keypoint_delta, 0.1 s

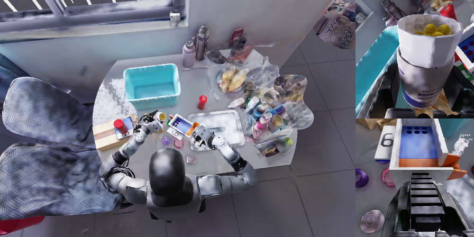R 89 928 285, -61 63 48, 59 -4 80, 22. L -97 877 370, 55 29 79, 55 58 -60, 46. Camera 1068, -1 93 37, 100 1 0

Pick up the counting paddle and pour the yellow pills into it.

R494492502507494515480496480 L499497502473470530523522475
